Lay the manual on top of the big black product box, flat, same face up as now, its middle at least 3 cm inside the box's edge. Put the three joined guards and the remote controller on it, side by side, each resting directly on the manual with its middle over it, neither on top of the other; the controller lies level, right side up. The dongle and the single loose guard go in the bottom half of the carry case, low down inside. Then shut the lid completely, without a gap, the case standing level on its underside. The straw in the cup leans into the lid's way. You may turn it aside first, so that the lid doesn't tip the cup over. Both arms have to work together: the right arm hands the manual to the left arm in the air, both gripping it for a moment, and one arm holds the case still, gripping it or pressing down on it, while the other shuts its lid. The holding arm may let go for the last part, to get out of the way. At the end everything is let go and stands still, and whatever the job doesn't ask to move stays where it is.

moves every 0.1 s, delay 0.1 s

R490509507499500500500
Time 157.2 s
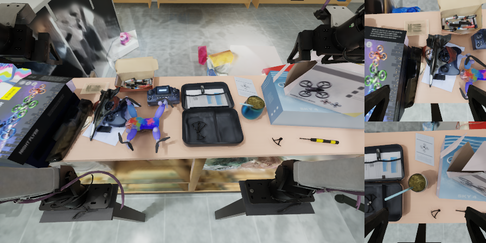C555 R584565345497588548600502503090 L408564339497587549600502502089

R480518513497499500500
R482517513
R481519518498501499489
R481519522499502499489
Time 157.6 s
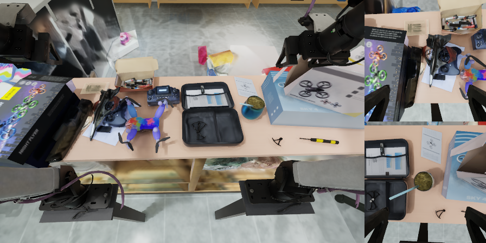C555 R578570346495590544600503507090 L408564339497587549600502502089

R474524525498501499494
R482518521
R483518521500503499493
R481518522500503499493
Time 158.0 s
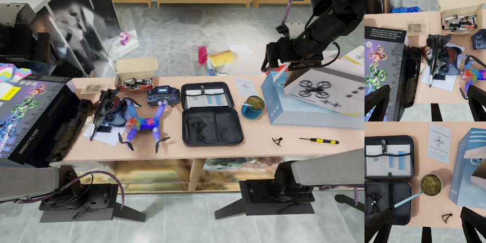C555 R571577351495592539600502509079 L408564339497587549600502502089

R473524524499502499500
R480520520
R481521520499502499493
R480519522500502499493
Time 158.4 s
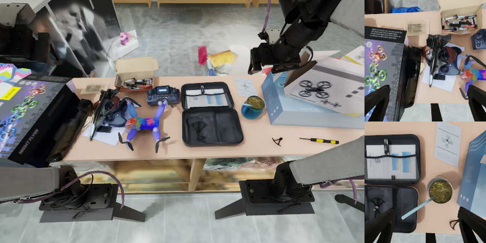C555 R563584356496593536600501509072 L408564339497587549600502502089

R473524525499501499500
R478519520
R479517521500502500493
R477515523501502500493
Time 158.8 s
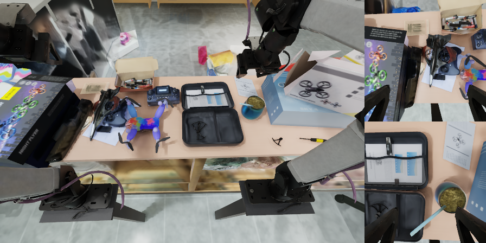C555 R556592361496595531600501510065 L408564339497587549600502502089

R472520526500501499500
R477514523
R477513523501501500493
R476512525502502500493
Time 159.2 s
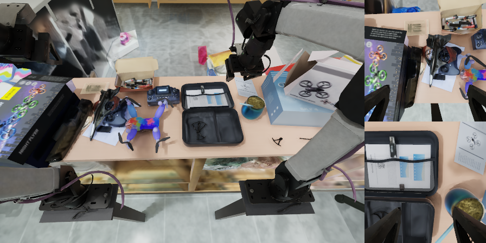C555 R549600365497596527599500510059 L408564339497587549600502502089

R470516528501501500500
R476514522
R476516521500501500493
R475516522500501500493
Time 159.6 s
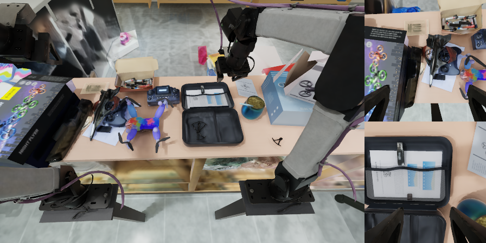C555 R542606371498597525599500511052 L408564339497587549600502502089

R471518525500500500500
R475516519
R480514516499500499493
R483510515500501499493
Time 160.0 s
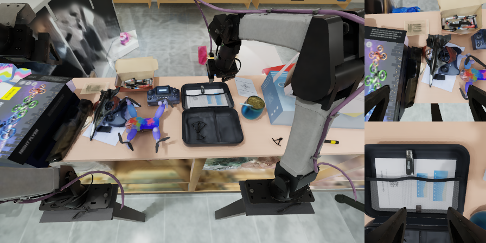C555 R534613376498597522599500512046 L408564339497587549600502502089

R483509515
R485510509499500499500
R488510507
R490507507
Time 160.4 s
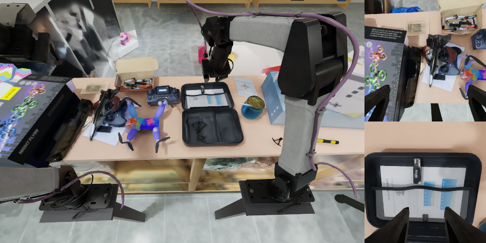C555 R530615380497598522599500512041 L408564339497587549600502502089

R491506505499501499500
R491506505
R490507504498500499500
R491508504
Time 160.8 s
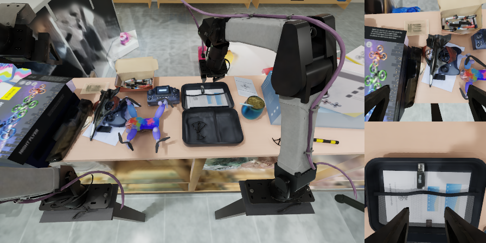C555 R528617382497598522599500512041 L408564339497587549600502502089

R493506502
R495505500
R496502499
R496502499
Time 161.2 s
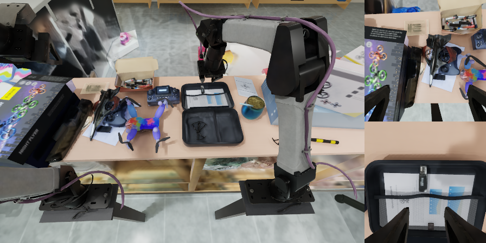C555 R527619383498598521599500512041 L408564339497587549600502502089

R496502499
R496502499
R497502500
R499502500
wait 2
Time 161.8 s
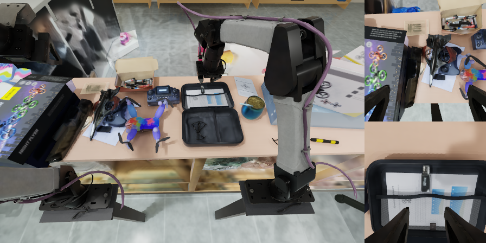C555 R525619383498598520599500512041 L408564339497587549600502502089

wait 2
R500508503
R499515506500501499500
R498526509500502500500
R497531512501503500500
R497523511502503501500
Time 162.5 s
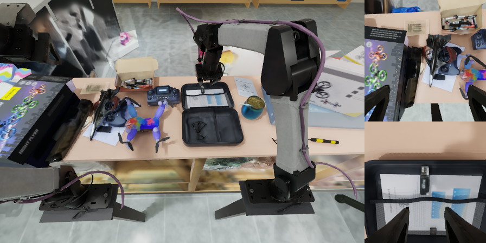C555 R525624384499598518599499511041 L408564339497587549600502502089

R498520509502502501500
R498518507
R499520505
R501520503
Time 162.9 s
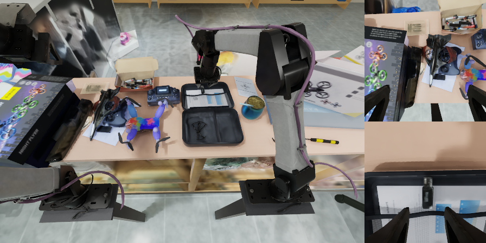C555 R524629386499598520600499509041 L408564339497587549600502502089

R502519501
R502516500
R502515500
R502515500
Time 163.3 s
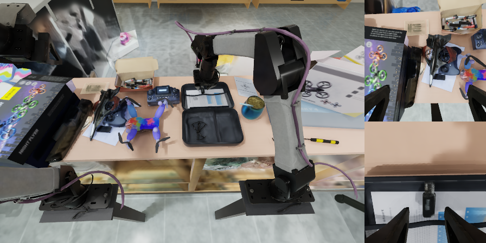C555 R524633387499598520600499509041 L408564339497587549600502502089

R502516500
R503515499
R503512498
R503509499
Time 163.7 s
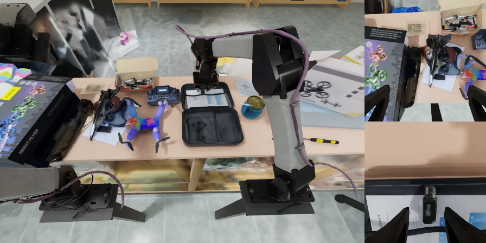C555 R524636387499598520600499509041 L408564339497587549600502502089

R502507499
R503507499
R503506498
R502504499
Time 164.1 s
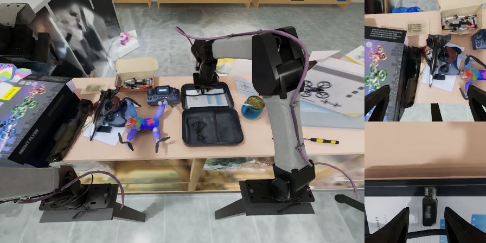C555 R524637387499598520600499509041 L408564339497587549600502502089

R502502500500501500469
R501501500500501500469
R502501499500501499484
R502501498499501499494
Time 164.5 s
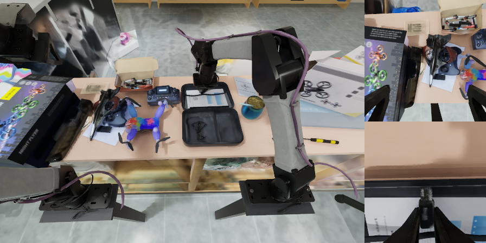C555 R524637387498598521600500509016 L408564339497587549600502502089

R502501499499501499494
R502501499499500499494
R501501499499500499504
R501501498
R501501499
R502501499
R502501499
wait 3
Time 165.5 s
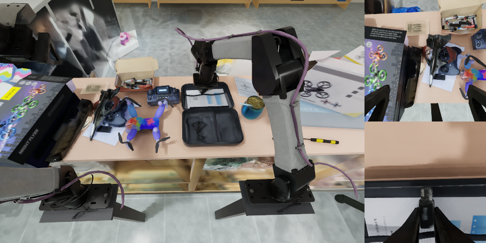C555 R524637387499598520600499508016 L408564339497587549600502502089

hold
R500490495
R500479491
R501463486
R501448481
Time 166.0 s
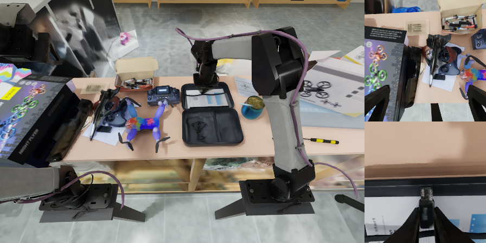C555 R525637386500598519600498508016 L408564339497587549600502502089

R498443472503500502500
R494441468506500504500
R493451467507500505500
R493465465506500505500
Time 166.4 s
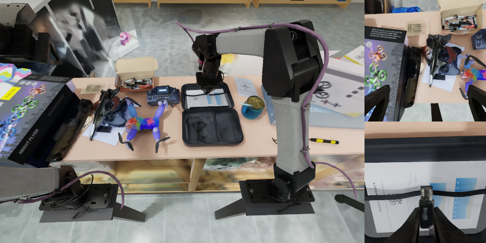C555 R527628376504599515600495508016 L408564339497587549600502502089

R494477464506500505500
R494482463506501505500
R491481465508501506500
R490478468509501507500
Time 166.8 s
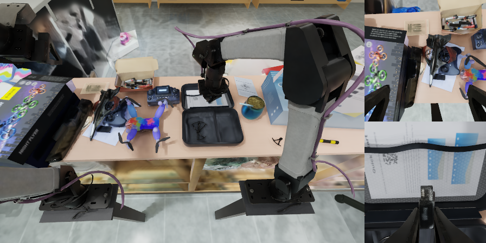C555 R529626361506599512599493509016 L408564339497587549600502502089

R490478469510501508500
R491480468509502508500
R491482466509502507500
R491484467508502507500
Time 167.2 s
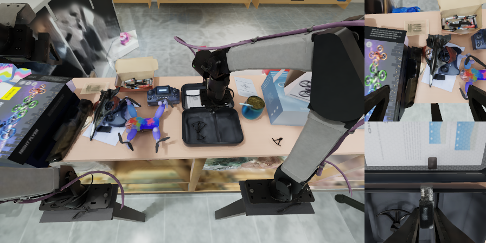C555 R530625349506599513599493509016 L408564339497587549600502502089

R491490467508502507500
R492496467507502507500
R492499470507502507500
R491507483507502508500
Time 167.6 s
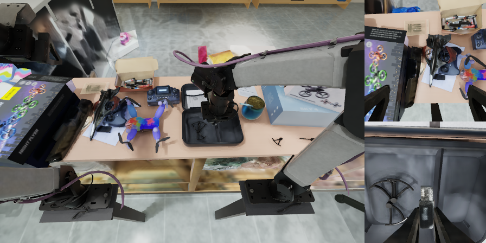C555 R531626333507599514599492509016 L408564339497587549600502502089

R490511496507502509500
R489513504508502509500
R487510507507501508500
R486508507507501508500
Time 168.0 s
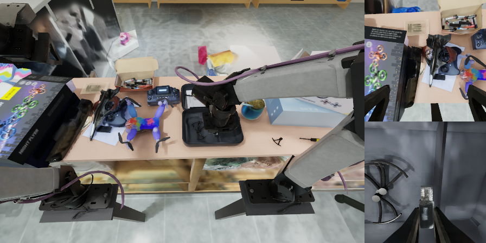C555 R532632328506599515599492507016 L408564339497587549600502502089

R487507506506500507500
R488503505505500506500
R489502505505500506500
R489502505505500506500
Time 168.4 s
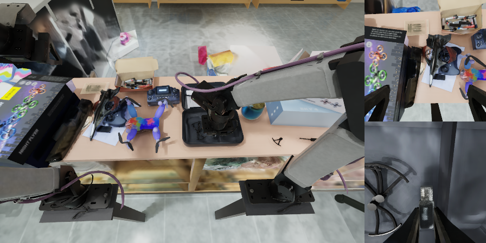C555 R531635328505598517600493507016 L408564339497587549600502502089

R490503504505500506500
R490504504504499506500
R491503504504499505500
R491501504504499505500
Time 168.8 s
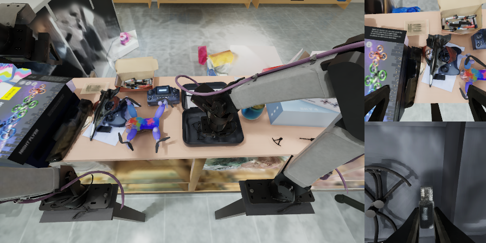C555 R531638329505598518600494506016 L408564339497587549600502502089

R491498503504499505500
R491498503504499505500
R492498503504499505500
R492498503503499505500
R492498503503499505500
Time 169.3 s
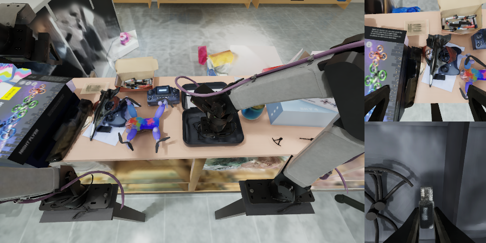C555 R531638329505598518600494506016 L408564339497587549600502502089

R492498503503499505500
R492498503503499505500
R492498503503499504500
R492498503502499504500
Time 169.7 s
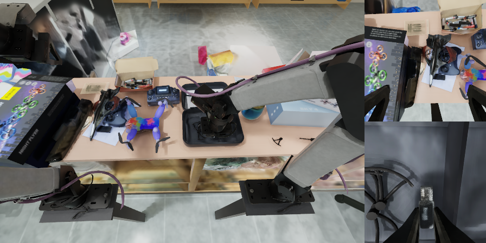C555 R530638329504598519600495506016 L408564339497587549600502502089

R492498503502499504500
R492498502502500504500
R493498502501500504500
R495498501
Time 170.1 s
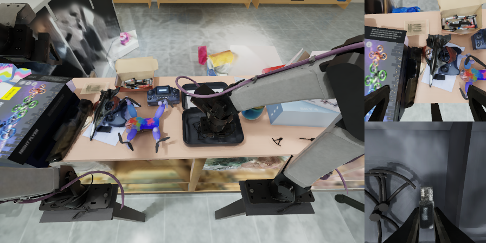C555 R530638329503598520600496507016 L408564339497587549600502502089

R497498500
R499498499
R500498498
R501498498
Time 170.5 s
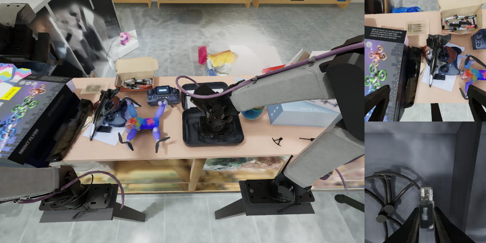C555 R528638330500598521600499507016 L408564339497587549600502502089

R501498498
R502498499
R502498499
R502498499
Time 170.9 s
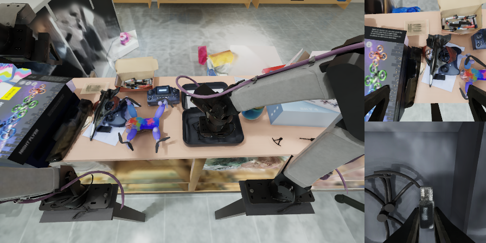C555 R528638330499598520600499507016 L408564339497587549600502502089

R502498500
R501498501
R501499501
hold
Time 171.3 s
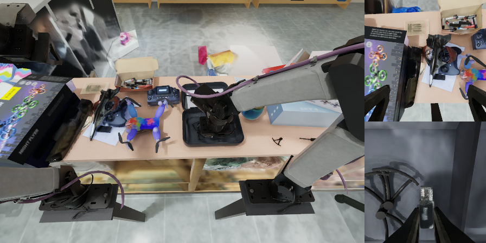C555 R528638329500598520600499507016 L408564339497587549600502502089

R500499502
R500499502
R500499502501500499514
R500499502501500500510
R500499502501500500506
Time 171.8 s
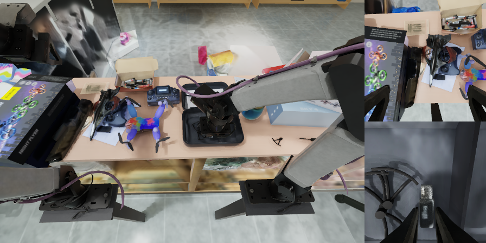C555 R529638329500598519600499507023 L408564339497587549600502502089

R500499502
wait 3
R499487501 L512506506500501499494
R499474501 L524513512499502499494
R499463504 L534519517499502499488
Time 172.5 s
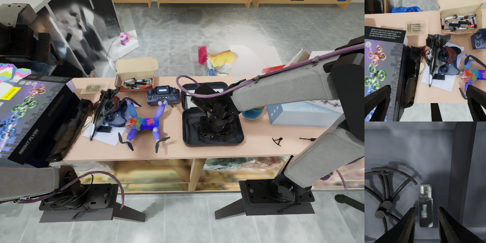C555 R529637329500598520600498507026 L411565339498587549600502500085

R499458506 L533520521500500499491
R502462505 L530519523502497499495
R505474514495499497513 L528517525502496499491
R506484525493498497513 L529516526503496499491
